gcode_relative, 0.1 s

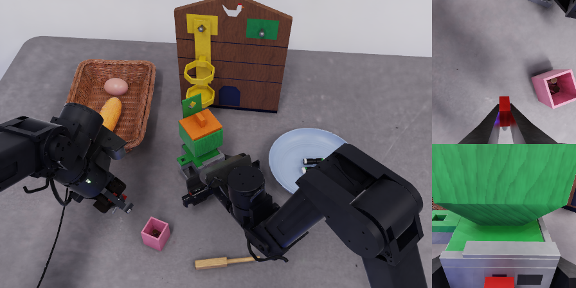R 391 53 54, 79 57 -21, 59 -81 -1, 60. L 267 199 85, 22 -29 -93, -59 -80 11, 9. Camera -131 -16 743, 64 5 -77, 9 -100 0

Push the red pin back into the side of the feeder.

T1 G91 G1 X0.0 Y0.0 Z0.0 A0.0 B0.0 C0.0 S18.5
T2 G91 G1 X9.7 Y-9.8 Z7.9 A-4.7 B-5.3 C-1.1 S0.0
